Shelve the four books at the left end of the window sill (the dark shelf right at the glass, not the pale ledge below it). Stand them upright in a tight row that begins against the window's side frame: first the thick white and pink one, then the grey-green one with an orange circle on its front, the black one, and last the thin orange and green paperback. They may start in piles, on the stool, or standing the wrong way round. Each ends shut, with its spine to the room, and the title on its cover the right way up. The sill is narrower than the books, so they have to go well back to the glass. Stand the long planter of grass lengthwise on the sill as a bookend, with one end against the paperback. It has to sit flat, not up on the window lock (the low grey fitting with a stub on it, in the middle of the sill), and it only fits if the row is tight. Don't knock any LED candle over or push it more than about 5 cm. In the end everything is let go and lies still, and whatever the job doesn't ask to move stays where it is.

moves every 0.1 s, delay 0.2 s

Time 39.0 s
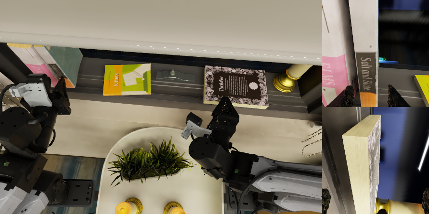C565 R545644312524511596499401512092 L424626323497512599600501503046

R495505531499493500500 L558469468526539524500
R492503531500492501500 L564471463528543527500
R489501529500491501500 L566470457530544529500
R487499523500490502500 L565467449533545529500
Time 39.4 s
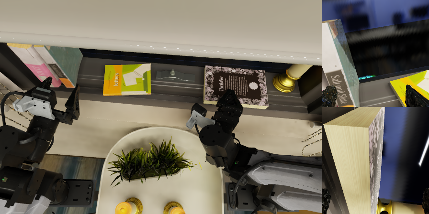C565 R549646319529512595499401513092 L436619316525494597596517476073

R487498518501491502500 L562468443536546528500
R486499513500491501460 L557469437537546527500
R486500509500492501460 L553470432538547525500
R487500507500493501460 L547472431538546523500
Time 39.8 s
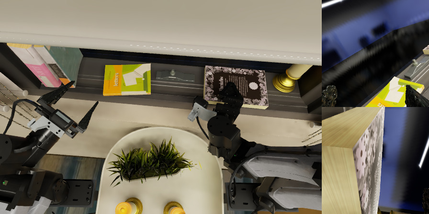C565 R550646325527512596499401513084 L454612305565483574571549449073

R488500506500494501460 L541471430538545520500
R489499505500495501463 L530474438534538515500
R490498505501496502482 L521479449529531510500
R491500504500496501485 L511485466521520506500
